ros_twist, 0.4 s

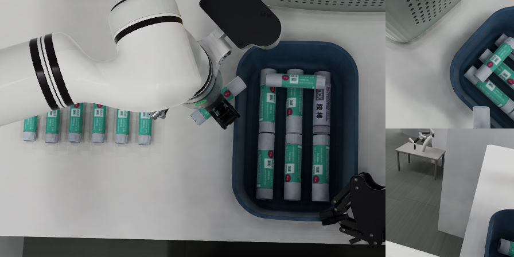R 175 -82 64, -15 81 -57, 95 28 14, 3. L 320 64 99, 7 -7 -99, -77 -64 -1, 18. Camera 140 -2 903, 18 12 -98, 2 -99 -12

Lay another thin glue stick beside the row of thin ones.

right_twist: {linear: {x: 0.000, y: 0.000, z: 0.000}, angular: {x: 0.00, y: 0.00, z: 0.00}}
right_gripper: {position: 0.000}
left_twist: {linear: {x: -0.008, y: 0.095, z: -0.025}, angular: {x: -0.01, y: 0.00, z: 0.74}}
left_gripper: {position: 0.000}
